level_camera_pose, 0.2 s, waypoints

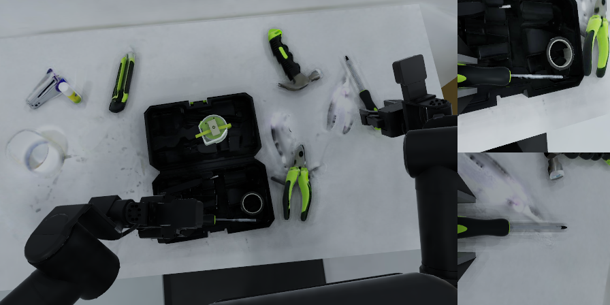R 335 808 288, -17 87 47, 94 0 33, 55. L -84 796 42, 50 87 0, 0 0 -100, 27. Camera 835, 0 97 23, 100 0 0
R584702322483587547594500533055 L479699260550587500500500400027

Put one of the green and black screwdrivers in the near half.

R584704322483587547594500533055 L479700260551586500501500400000
